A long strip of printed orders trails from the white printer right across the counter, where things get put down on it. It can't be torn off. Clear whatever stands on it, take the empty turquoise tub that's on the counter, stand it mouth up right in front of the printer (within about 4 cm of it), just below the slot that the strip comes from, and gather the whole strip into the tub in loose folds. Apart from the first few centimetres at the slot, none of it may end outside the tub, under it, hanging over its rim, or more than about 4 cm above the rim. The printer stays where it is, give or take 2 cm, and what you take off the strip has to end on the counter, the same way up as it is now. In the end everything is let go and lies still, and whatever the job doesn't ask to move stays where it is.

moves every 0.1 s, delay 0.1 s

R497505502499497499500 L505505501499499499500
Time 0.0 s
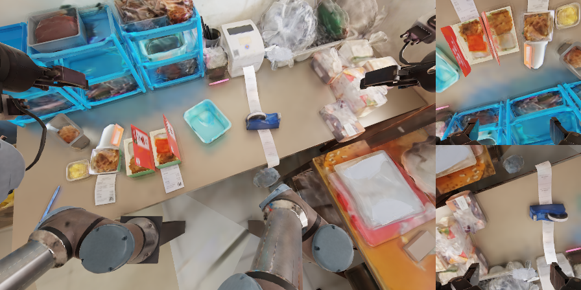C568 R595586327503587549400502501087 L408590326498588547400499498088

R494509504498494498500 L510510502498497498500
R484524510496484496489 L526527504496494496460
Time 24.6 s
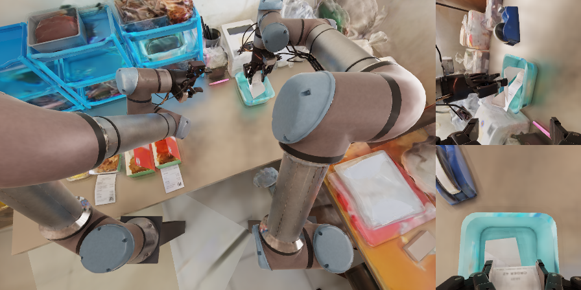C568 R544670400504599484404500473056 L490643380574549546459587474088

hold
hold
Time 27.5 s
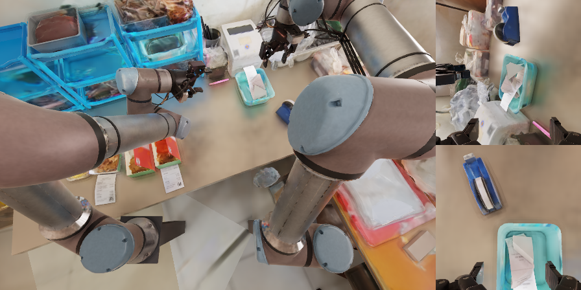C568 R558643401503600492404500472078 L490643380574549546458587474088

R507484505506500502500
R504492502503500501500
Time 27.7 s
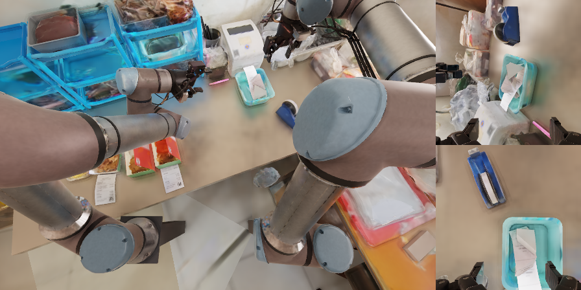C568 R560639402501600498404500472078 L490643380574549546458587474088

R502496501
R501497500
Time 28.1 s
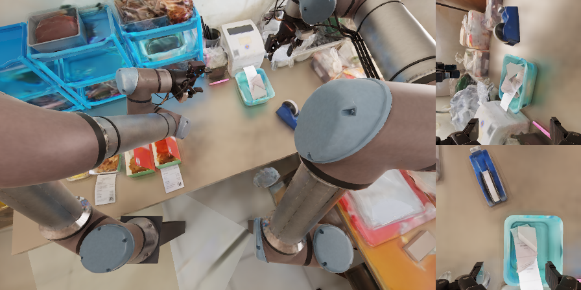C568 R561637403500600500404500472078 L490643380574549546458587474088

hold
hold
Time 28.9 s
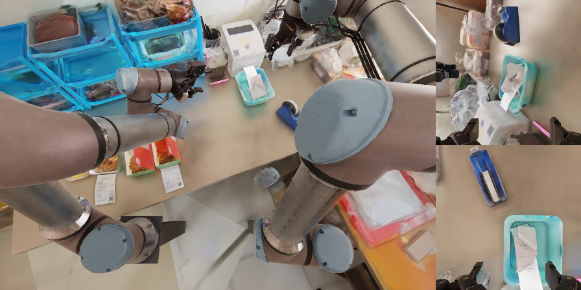C568 R561637403500600500404500472078 L490643380574549546458587474088

hold
hold
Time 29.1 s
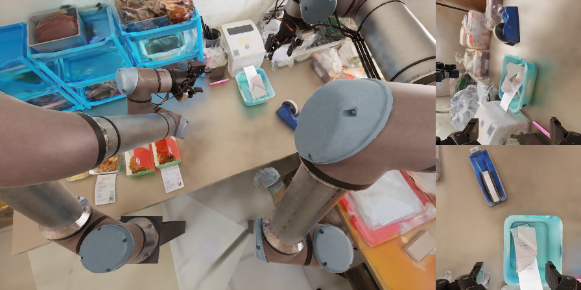C568 R561637403500600500404500472078 L490643380574549546458587474088

hold
hold
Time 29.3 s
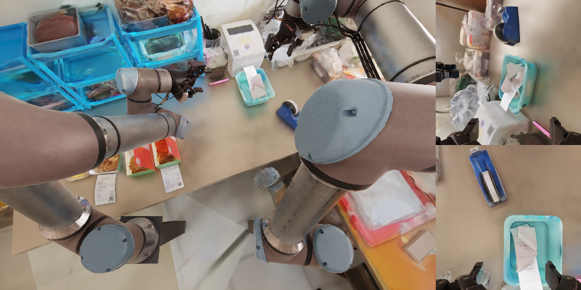C568 R561637403500600500404500472078 L490643380574549546458587474088

done
